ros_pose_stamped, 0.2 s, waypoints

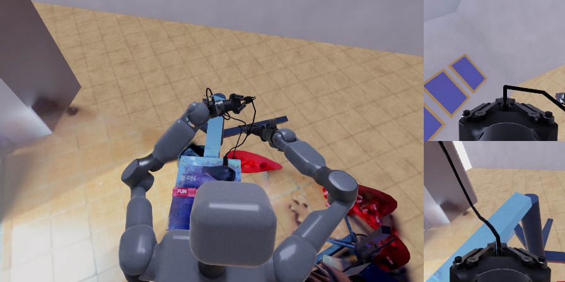R 746 -114 89, 58 64 -50, 58 -76 -30, 5. L 704 -156 357, 48 -87 -10, -70 -32 -64, 5. Camera -108 -5 1193, 56 3 -83, 5 -100 0
right_pose: {position: {x: 0.7457, y: -0.1138, z: 0.0890}, orientation: {x: -0.841, y: -0.208, z: -0.414, w: 0.280}}
right_gripper: {position: 0.0051}
left_pose: {position: {x: 0.7045, y: -0.1561, z: 0.3573}, orientation: {x: 0.473, y: -0.571, z: 0.660, w: 0.123}}
left_gripper: {position: 0.0052}

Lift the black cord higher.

right_pose: {position: {x: 0.7429, y: -0.1311, z: 0.1735}, orientation: {x: -0.826, y: -0.203, z: -0.439, w: 0.291}}
right_gripper: {position: 0.0000}
left_pose: {position: {x: 0.7045, y: -0.1561, z: 0.3573}, orientation: {x: 0.474, y: -0.571, z: 0.659, w: 0.123}}
left_gripper: {position: 0.0000}
